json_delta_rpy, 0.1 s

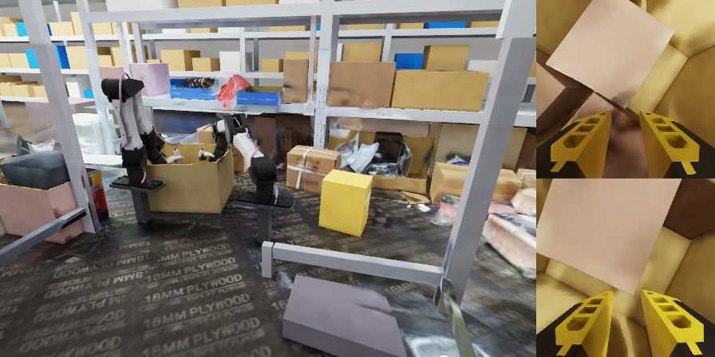R 358 117 115, -27 29 -92, 77 63 -3, 35. L 196 233 129, 35 -37 -86, -66 -75 5, 36. Camera -907 -541 665, 89 25 -38, 28 -96 0

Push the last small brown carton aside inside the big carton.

{"right": {"grip": 0.38}}
